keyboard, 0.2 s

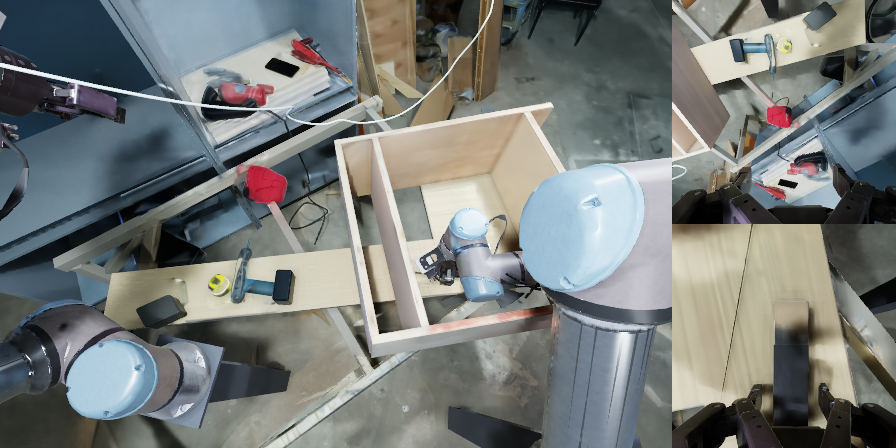R 243 962 305, 0 100 0, -12 0 -99, 64. L -409 360 381, 5 89 46, -99 -2 16, 88. Camera 966, -7 90 43, 100 8 0

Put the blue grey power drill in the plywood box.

R> d4 r5 w1 x1
